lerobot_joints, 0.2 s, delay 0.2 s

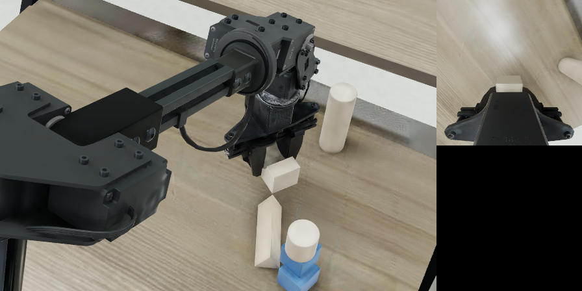R joints -3 26 -4 2 69 -60, 382 -10 71, -2 0 -100, 85 -53 -2, 30. Camera 33 -166 573, 52 33 -79, 53 -85 0
{"j1.pos": -2.6, "j2.pos": 26.2, "j3.pos": -4.4, "j4.pos": 1.6, "j5.pos": 69.3, "j6.pos": -60.4, "grip.pos": 53}

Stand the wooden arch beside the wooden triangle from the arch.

{"j1.pos": 6.3, "j2.pos": 21.1, "j3.pos": 2.1, "j4.pos": 1.9, "j5.pos": 66.7, "j6.pos": -35.4, "grip.pos": 26}
